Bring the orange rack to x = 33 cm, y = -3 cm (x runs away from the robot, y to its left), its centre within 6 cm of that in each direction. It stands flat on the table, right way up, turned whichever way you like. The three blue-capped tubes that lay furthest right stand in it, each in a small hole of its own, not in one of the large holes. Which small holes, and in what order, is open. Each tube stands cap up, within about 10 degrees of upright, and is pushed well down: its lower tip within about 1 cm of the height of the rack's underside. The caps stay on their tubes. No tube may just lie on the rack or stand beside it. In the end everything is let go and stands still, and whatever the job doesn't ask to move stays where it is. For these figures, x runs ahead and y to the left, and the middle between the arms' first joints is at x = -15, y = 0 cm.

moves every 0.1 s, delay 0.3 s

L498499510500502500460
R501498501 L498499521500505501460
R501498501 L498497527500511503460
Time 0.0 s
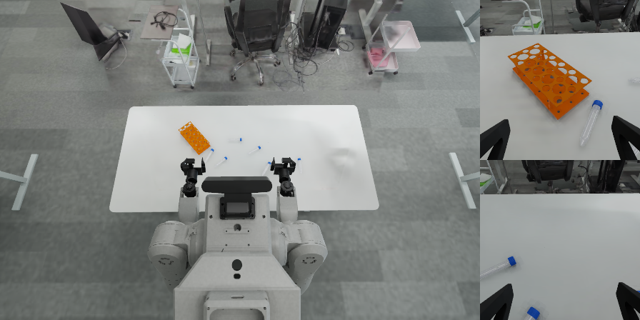C570 R560791358503538593600500497089e549779199 L432791359499537593600503500089e437779201

L495496528500516505481
L494497525500519507500
L494498523500519508500
L496498522500519508500
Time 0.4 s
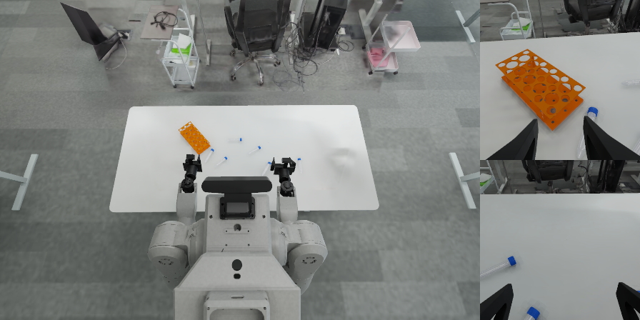C570 R560791358503538593600500497089e549779199 L433790367512537592599504485035e428781208

L495498522501518508500
L495498521501518508500
L497499520501518508500
L496500519501518509500
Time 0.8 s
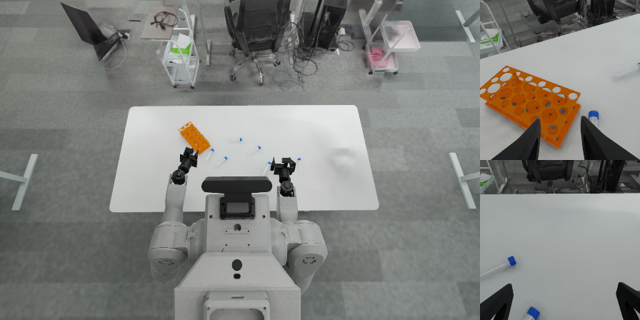C570 R560791358503538593600500497089e549779199 L432790375532539586591514460035e408780220

L494500519501518510500
L494501518500517511500
L493500519501517511500
L494500518501517510500
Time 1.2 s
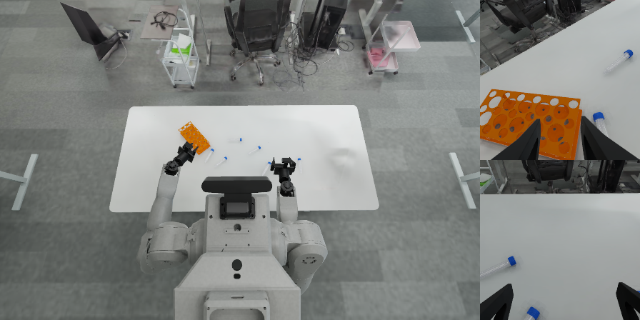C570 R560791358503538593600500497089e549779199 L432790381550542576575522438035e391775232

L493500518501516511500
L492500517501515511500
L493500516501516510500
L492500516500515511500
